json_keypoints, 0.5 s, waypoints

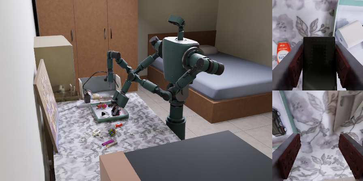R 420 -378 135, 0 -1 -100, -22 -98 1, 43. L 502 5 83, 49 4 -87, 9 -100 0, 27. Camera 949 1675 872, -32 -88 -34, -94 35 0
{"right": {"points": [419.7, -377.1, 254.8, 426.7, -347.4, 134.6, 413.2, -408.6, 135.0]}, "left": {"points": [443.7, -0.3, 187.5, 504.4, -18.2, 82.9, 500.2, 28.3, 82.9]}}

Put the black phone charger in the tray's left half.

{"right": {"points": [419.9, -377.1, 254.9, 426.9, -347.2, 134.7, 413.4, -408.7, 135.1]}, "left": {"points": [423.1, -53.9, 199.8, 479.5, -76.9, 95.3, 483.9, -47.7, 95.5]}}
